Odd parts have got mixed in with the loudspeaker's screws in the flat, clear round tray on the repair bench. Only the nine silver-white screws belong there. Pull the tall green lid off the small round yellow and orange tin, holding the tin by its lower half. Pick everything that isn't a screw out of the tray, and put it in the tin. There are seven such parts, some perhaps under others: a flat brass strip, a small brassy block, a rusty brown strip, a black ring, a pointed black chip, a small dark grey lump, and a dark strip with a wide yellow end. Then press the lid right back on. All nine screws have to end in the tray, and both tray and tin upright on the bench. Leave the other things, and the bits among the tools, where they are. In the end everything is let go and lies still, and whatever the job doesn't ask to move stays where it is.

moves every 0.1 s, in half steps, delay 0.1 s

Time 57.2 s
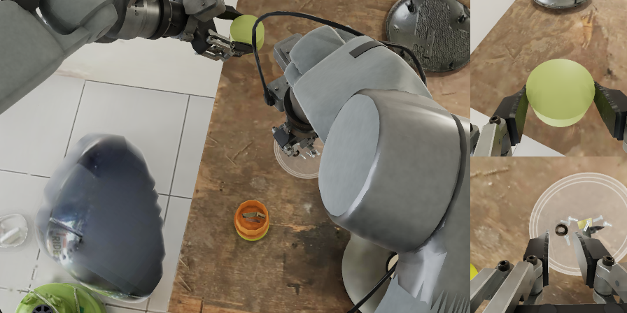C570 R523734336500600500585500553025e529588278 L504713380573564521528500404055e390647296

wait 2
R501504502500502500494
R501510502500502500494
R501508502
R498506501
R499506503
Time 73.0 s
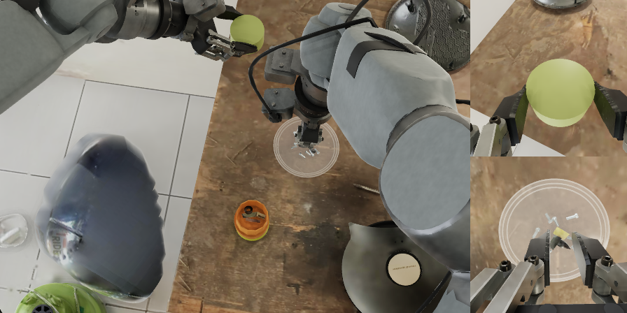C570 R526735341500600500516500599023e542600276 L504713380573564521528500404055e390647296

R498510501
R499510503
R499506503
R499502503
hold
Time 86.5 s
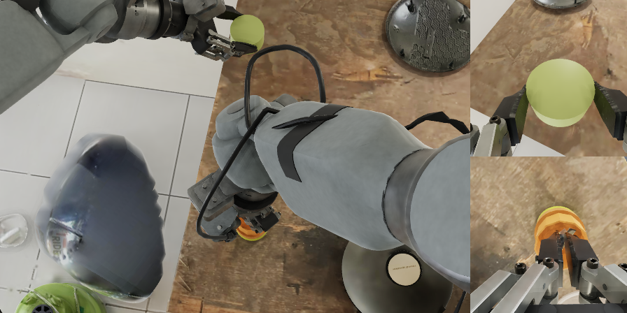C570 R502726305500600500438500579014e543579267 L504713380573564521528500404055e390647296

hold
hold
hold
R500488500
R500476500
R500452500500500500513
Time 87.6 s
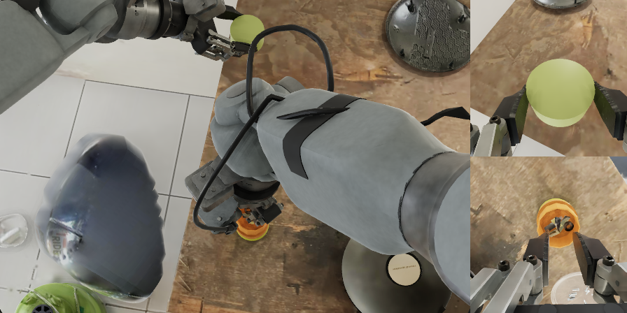C570 R503716306500600500439500579025e544573263 L504713380573564521528500404055e390647296

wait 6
R504504510e502506503
R515514531499504503500e503520512
R533530560499508503500e502536522
R555542583498512501500e503552531
R572552594500514500500e503564534
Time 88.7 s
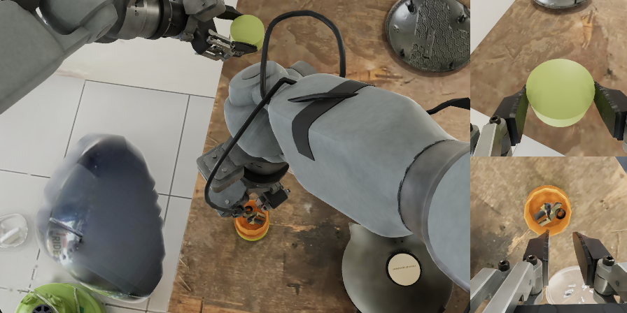C570 R508721315499600499441500581025e544579266 L504713380573564521528500404055e390647296

R583556597502514499500e503570534
R588556584501512497500e502570529
R585550571501510497500e501564523
R572538554501508497500e499550517
R549524533501506497500e499532510
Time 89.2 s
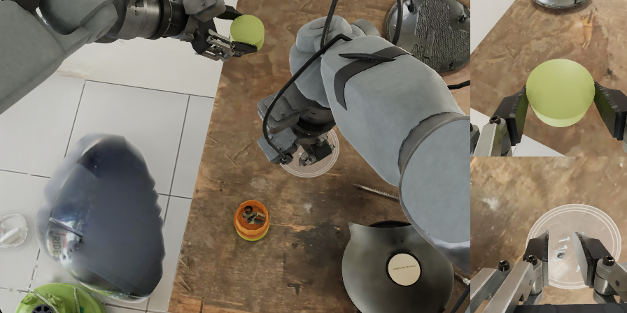C570 R527733335499600499449500586025e544593273 L504713380573564521528500404055e390647296

R522512512e500514504
R506506501
hold
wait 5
R500504500500500500494
R500508500500500500494
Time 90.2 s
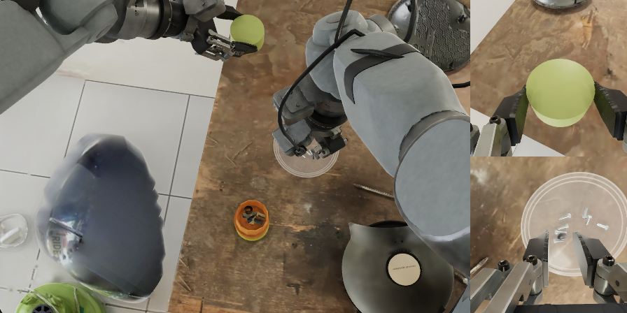C570 R529734336500600500450500587025e544597274 L504713380573564521528500404055e390647296

R500510500500500500495
R500512500
R501510502
R503510501
R501506502
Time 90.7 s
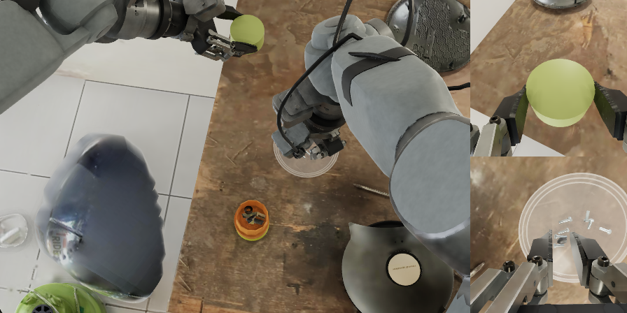C570 R529737336500600500451500587020e544598275 L504713380573564521528500404055e390647296

hold
hold
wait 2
R502502499502498499494
R502502499502498499494
R499500498500500500490
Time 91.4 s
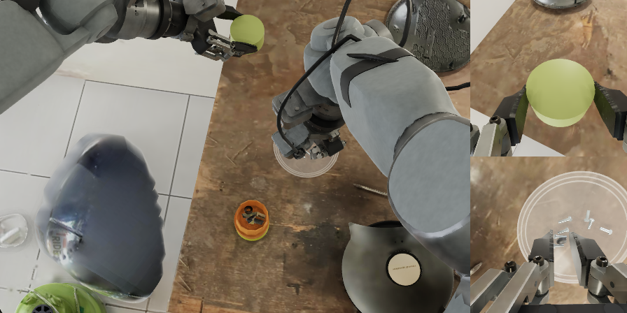C570 R529737336500600500450500586016e544599275 L504713380573564521528500404055e390647296

R500500500500502500491
R500500500500502500493
R500500500500500500494
R500500500500500500495
R500500500500500500495
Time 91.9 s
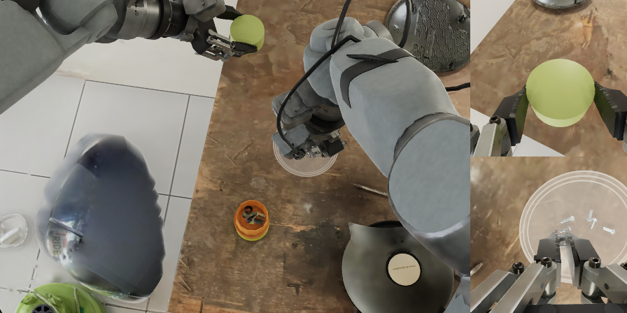C570 R530737336501600500450500587011e544598275 L504713380573564521528500404055e390647296

R499494498500500500504
R499488498
R498486485
R498490471
R498502475
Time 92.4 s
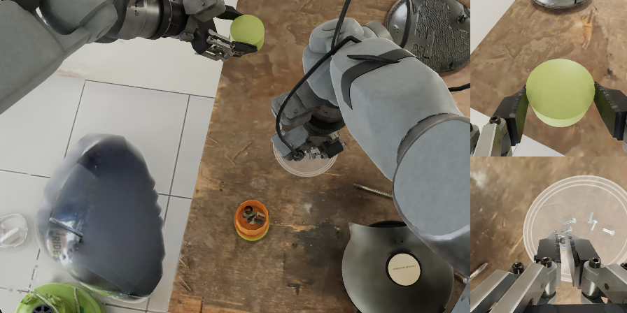C570 R529736335501600500450500587011e544597274 L504713380573564521528500404055e390647296

R499510487
R501508497500500500514
R502504496498500501507
hold
hold
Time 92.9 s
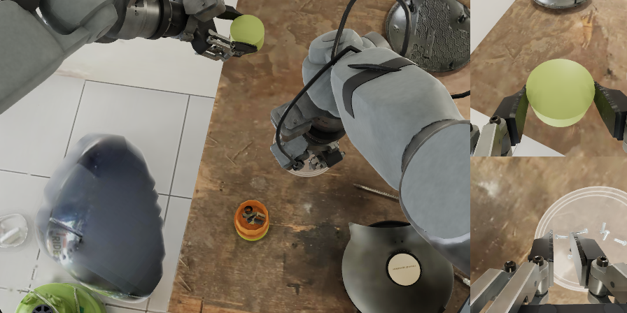C570 R529737332500600500450500586019e545596273 L504713380573564521528500404055e390647296

hold
hold
R500488500
R500478500
R501478509502516499508
R501486516502530499508
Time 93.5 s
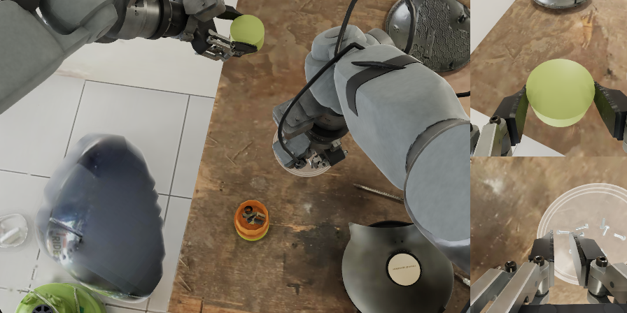C570 R529734332500600500454501589020e546595273 L504713380573564521528500404055e390647296

R502492518501530502506
R503494517501524502500
R505496511500522500500
R500498507500512500500
R500498507500510500500
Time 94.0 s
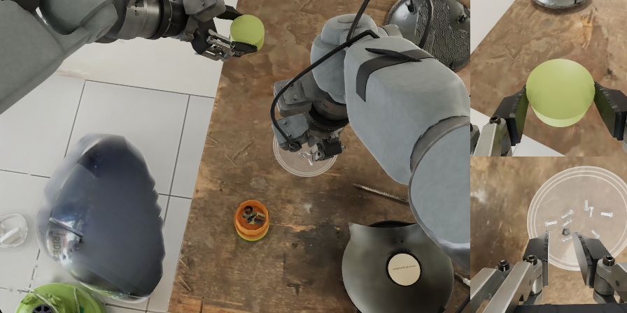C570 R530733335500600500473500596025e546596273 L504713380573564521528500404055e390647296

R500496507500516500500
R502496511502518499500
R501496509500516500500
R500498504500508500500
hold
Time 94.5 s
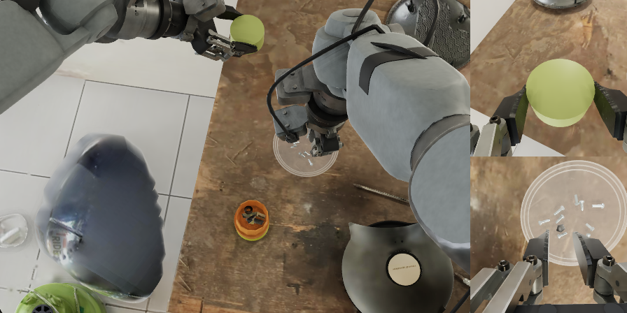C570 R530732337500600500486500599025e546597273 L504713380573564521528500404055e390647296

hold
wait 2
R497506499500508500494
R496512500500516500494
R494510499501512502492
R497510499501504502495
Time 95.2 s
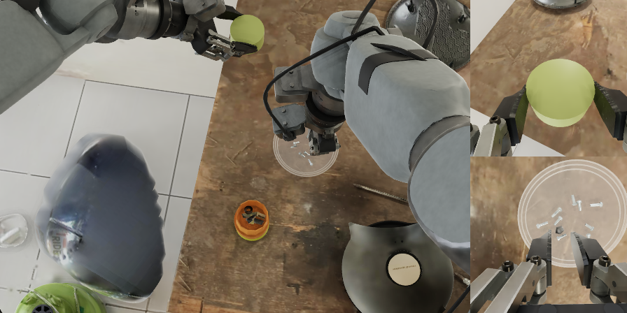C570 R530734337500600500493500600019e547598273 L504713380573564521528500404055e390647296

R499510498
R497512499
R498510501
R498510501
R498510501
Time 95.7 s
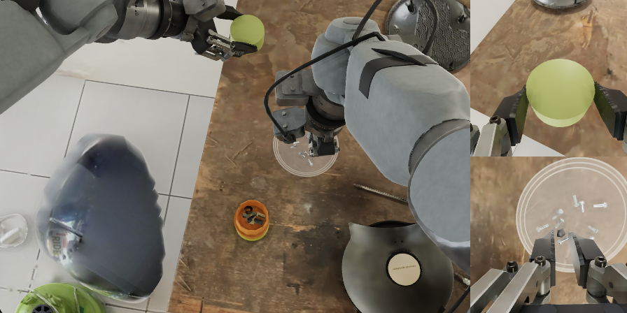C570 R530736337500600500494500600017e547599273 L504713380573564521528500404055e390647296

R497508502
R497504502
hold
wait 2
R497502499500500500494
R497502499500500500494
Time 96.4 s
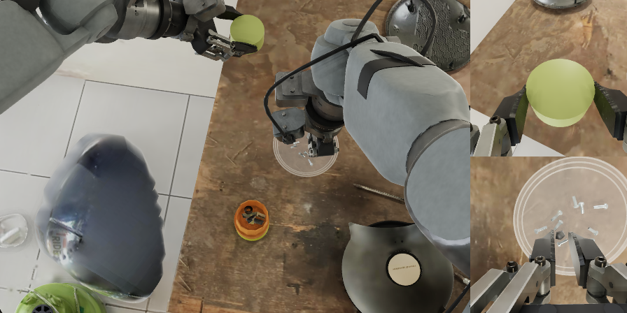C570 R530737337500600500493500600016e547600273 L504713380573564521528500404055e390647296

R499500498500500500491
R499500498500500500493
R500500500500500500494
R502500499499500498495
R502500499499500498495
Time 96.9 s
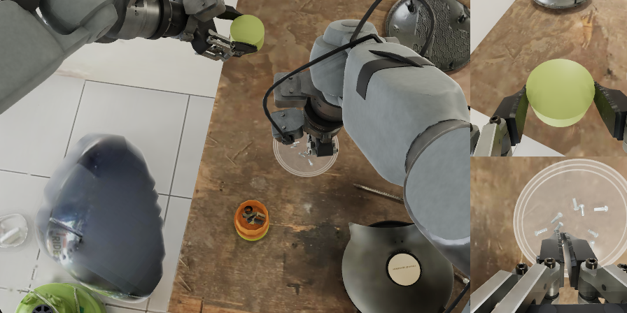C570 R530737337500600500493500600007e547600273 L504713380573564521528500404055e390647296

R502500499500500500495
R503482501500500500504
R502464499
R499444487
R495438470
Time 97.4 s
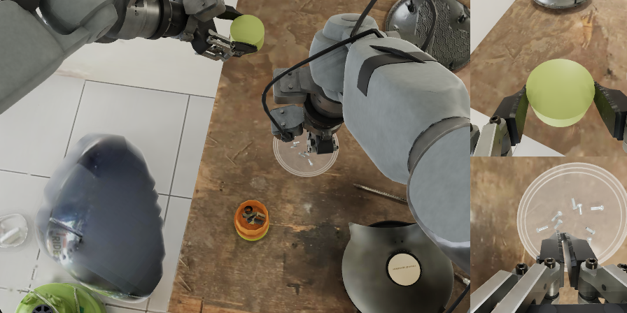C570 R529733337500600500493500600007e547597272 L504713380573564521528500404055e390647296

R493438459
R490438459
R496462474
R499486491
R504500495
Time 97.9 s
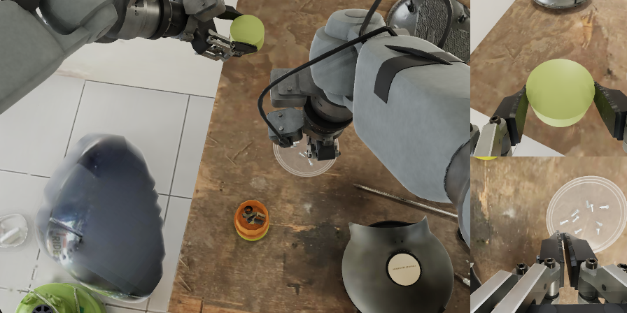C570 R527721330500600500493500600007e551586266 L504713380573564521528500404055e390647296

R505498497
hold
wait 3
R480500491e494494502
R437500464500498504500e482476502
R393502428e468456499
